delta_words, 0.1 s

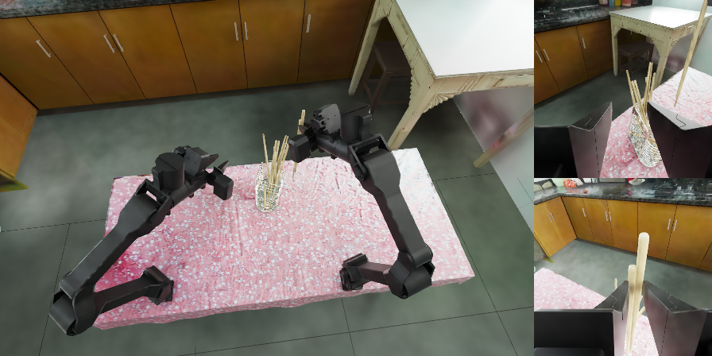R 94 580 463, -54 42 73, 82 7 57, 11. L -131 646 401, 54 37 75, 82 -2 -58, 33. Camera 989, 0 88 47, 100 1 0

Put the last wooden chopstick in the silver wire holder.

R left 12 away 6 tipaway 0 close 3 L right 0 open 1
